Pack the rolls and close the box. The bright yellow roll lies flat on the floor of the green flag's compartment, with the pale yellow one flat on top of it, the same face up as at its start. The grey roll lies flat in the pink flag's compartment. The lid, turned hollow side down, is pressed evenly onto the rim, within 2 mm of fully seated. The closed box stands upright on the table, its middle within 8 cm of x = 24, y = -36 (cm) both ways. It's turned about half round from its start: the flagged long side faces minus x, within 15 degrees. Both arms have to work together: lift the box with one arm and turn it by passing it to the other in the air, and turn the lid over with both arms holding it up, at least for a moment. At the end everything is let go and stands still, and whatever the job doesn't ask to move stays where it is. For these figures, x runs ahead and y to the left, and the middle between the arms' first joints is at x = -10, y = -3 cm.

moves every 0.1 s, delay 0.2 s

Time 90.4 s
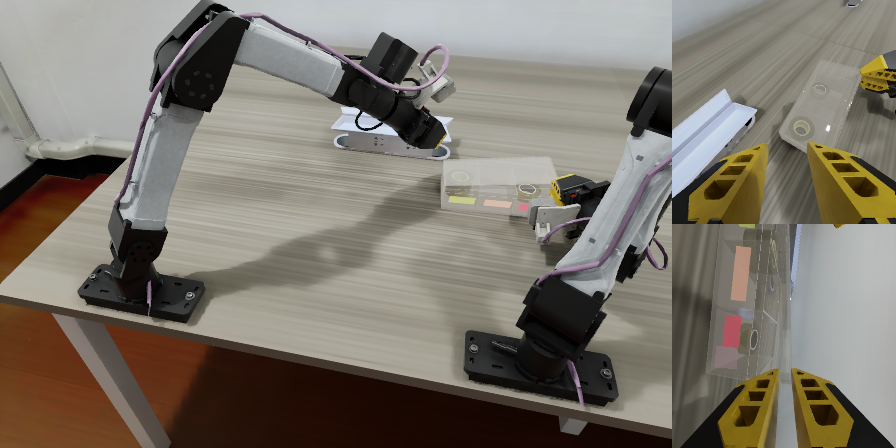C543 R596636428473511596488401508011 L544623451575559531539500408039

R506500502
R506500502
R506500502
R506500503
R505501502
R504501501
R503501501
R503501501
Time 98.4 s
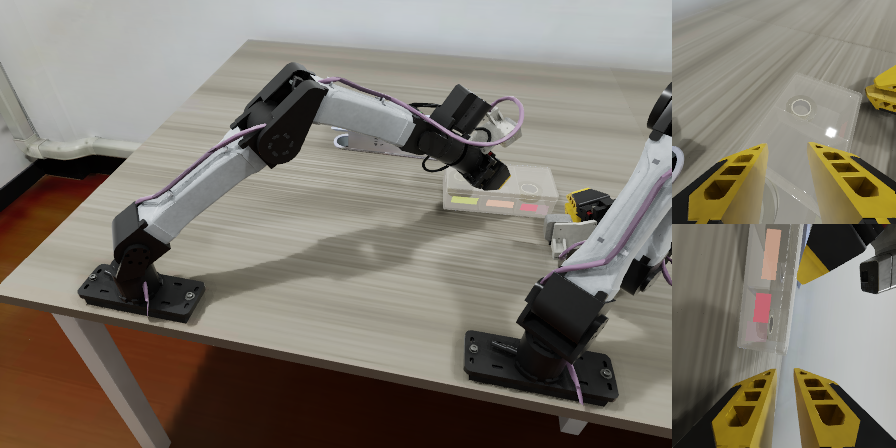C543 R604642424474512596487401508016 L576641444576558531538501407039

L498506499
L498506499
L498506499
L498505499
L498505500
L498505499
R501498499499501501500 L498501499
R502496498498501503500 L498497499
R505491497496503506500 L497486499
R508488496494504510500 L495476498
R511486494491506515500 L487464495499500501513
R513486493489507519500 L480452492499500501513
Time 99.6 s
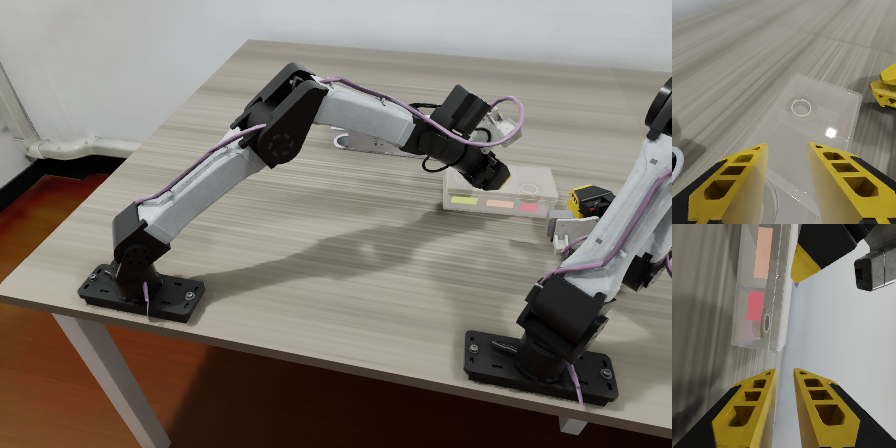C543 R604639424475512596488401510016 L576641444576558531538500407039

R509494494490506518500 L481451491499501500507
R509496495490505518524 L478443490501501497521
R510497496489505519524 L477435490502501494521
R511492496490505517513 L476429490503501492512
R509494498493504512528 L489428495504501489522
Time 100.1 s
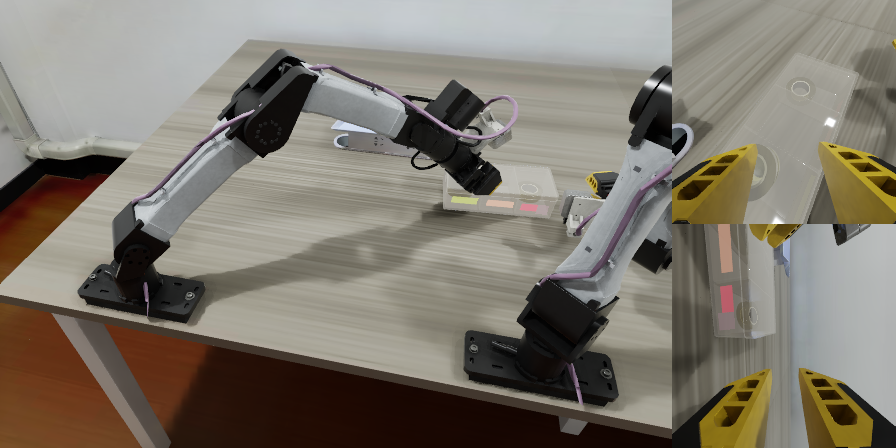C543 R608632421480517596505402518033 L567641440569566529538500408066

R509493496491505515527 L489426495505501487522
R511491495489506519515 L483428492504501488512
R513486495490506518528 L484434493504501489500
R511488496493505515527 L494434497505501487500
R505497496493504514515 L501437500505501487500
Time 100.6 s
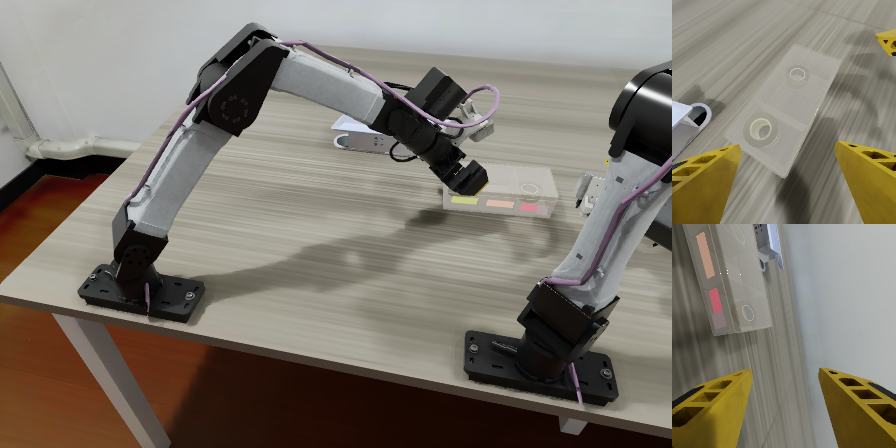C543 R612626420483523596521406526072 L556634436567568528538500408093

R503501497493503513500 L501446500504501488500
R504497499495502509500 L502449501504501489500
R507492500497502506500 L503448501504501488500
R507492499497502506500 L505446502505501488500
R506493500498502505500 L506446503505501488500
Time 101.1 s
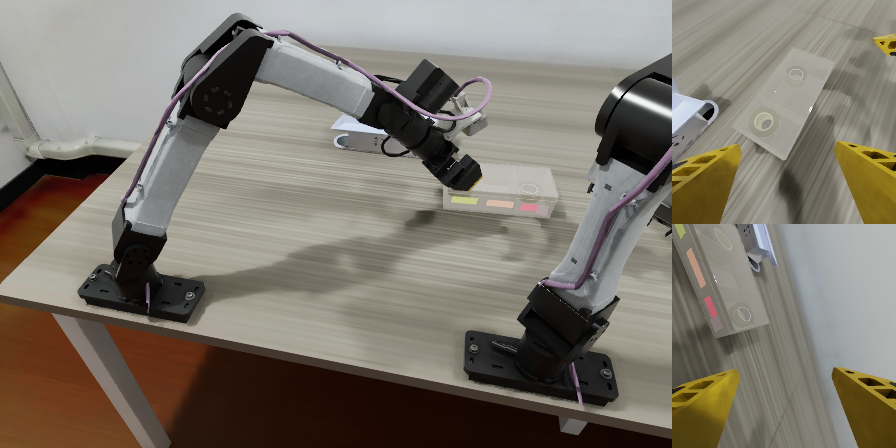C543 R614624418484528595535412532093 L553631435568568528538500408093

R505494500499501503500 L507446503505501487500
R503496501 L507446503505501487500
R503496501 L507449503505501488500
R504495502 L506460502504501491500
R504495502 L504477501502501495500
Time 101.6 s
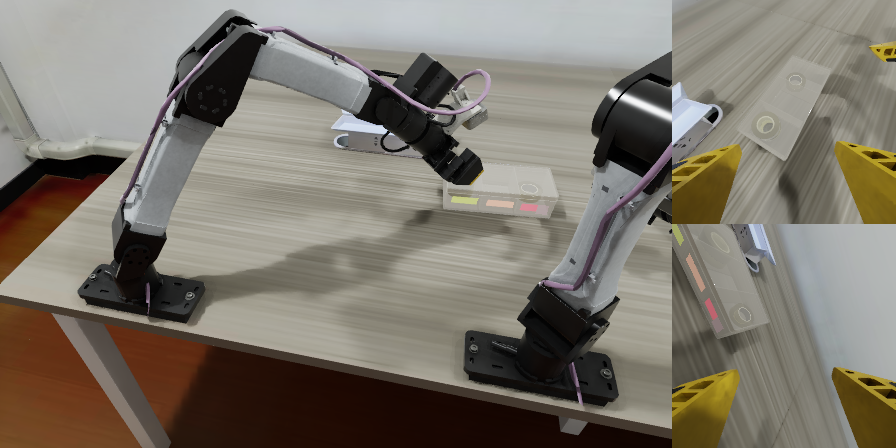C543 R614624418484530594539414534093 L553626435570565530538500408093

R504495502 L503493500
R503497501 L502500500
hold
L501502500
L500504500
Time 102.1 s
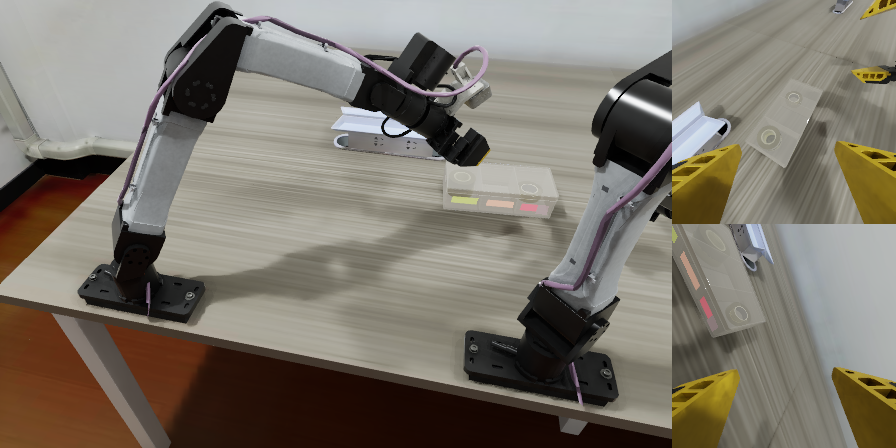C543 R616622418485530594539414533093 L555617435575559531538500407093

L499506500
L499506500
L499506500
L499506500
L500506500
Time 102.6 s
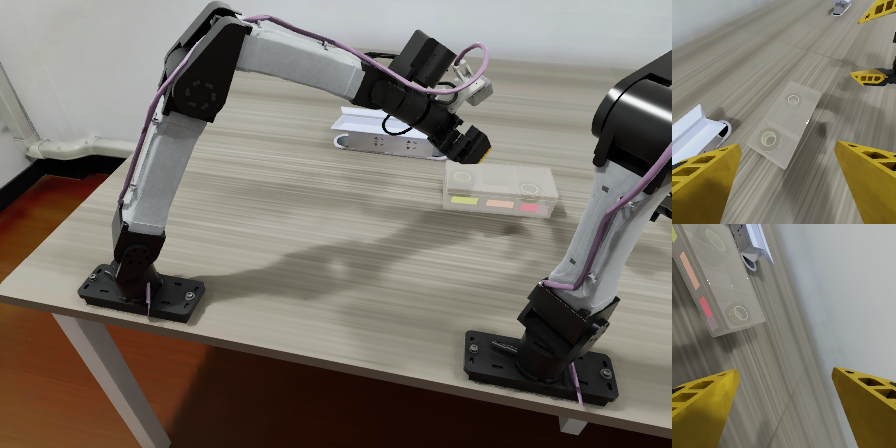C543 R616622418485530594539414533093 L555616435575558531537500407093

L500505500
L500505500
L500504500
L500504500
L500504500
L500504500
L500503500
L500502500
hold
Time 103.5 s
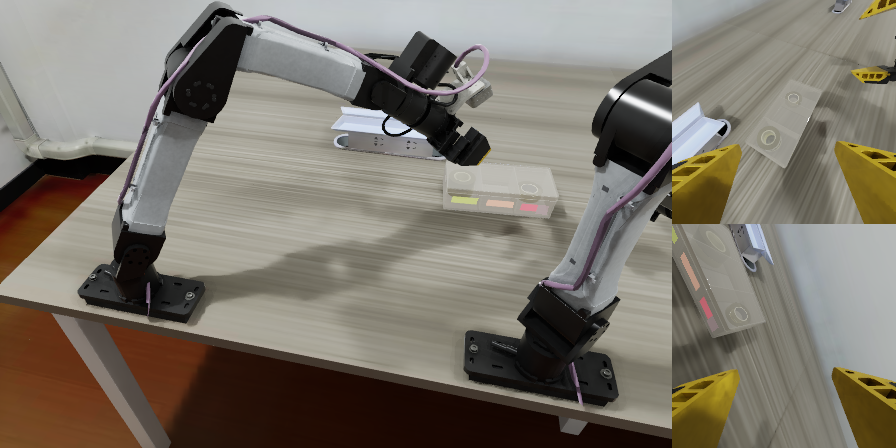C543 R616622418485529594539414533093 L555617435575559530537500407093

hold
hold
hold
hold
hold
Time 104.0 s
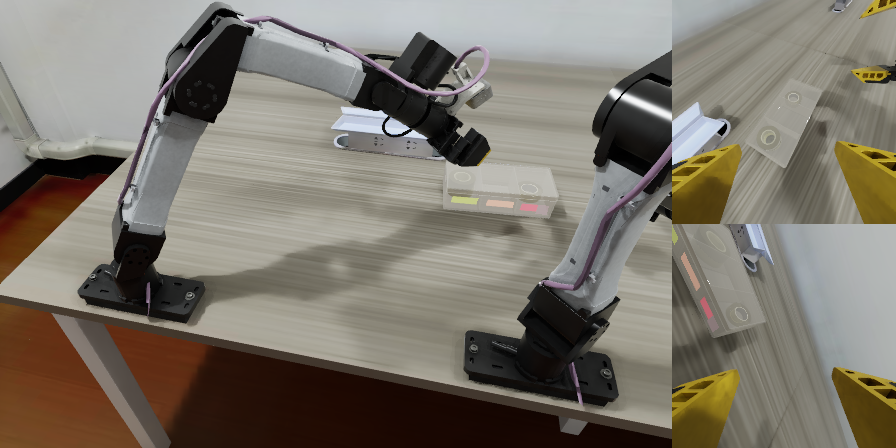C543 R616622418485529594539414533093 L555617435575559530537500407093

done
